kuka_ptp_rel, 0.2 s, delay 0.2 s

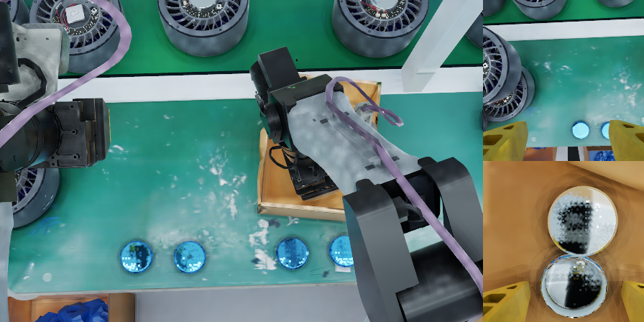R joints 18 104 60 -47 15 94, 296 -117 21, 6 -25 -97, -97 -25 0, 68. L joints 5 73 87 -80 2 5, 264 185 277, 42 0 -91, -1 -100 0, 59. Camera 52 0 816, 30 -1 -96, -3 -100 0

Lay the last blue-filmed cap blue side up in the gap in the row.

R: PTP_REL {A1 -0.04, A2 -0.05, A3 -0.26, A4 0.19, A5 0.00, A6 -0.06}
R: GRIP(68.8)
L: GRIP(59.7)
